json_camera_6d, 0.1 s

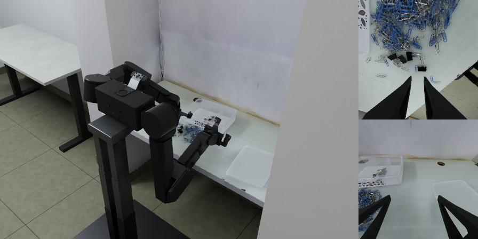R 228 78 1823, 61 -10 79, 76 36 -54, 99. L -28 37 1981, 1 80 60, -22 59 -78, 26. Camera 1214, 0 -83 -56
{"right": {"position": [0.228, 0.078, 1.823], "rotation": [0.228, -0.927, -0.297, 0.763, 0.360, -0.537], "gripper": 0.099}, "left": {"position": [-0.028, 0.037, 1.981], "rotation": [0.977, 0.120, -0.179, -0.215, 0.587, -0.781], "gripper": 0.026}}

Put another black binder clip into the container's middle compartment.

{"right": {"position": [0.228, 0.078, 1.823], "rotation": [0.228, -0.927, -0.297, 0.763, 0.360, -0.537], "gripper": 0.099}, "left": {"position": [-0.035, 0.048, 1.981], "rotation": [0.980, 0.112, -0.164, -0.198, 0.562, -0.803], "gripper": 0.028}}
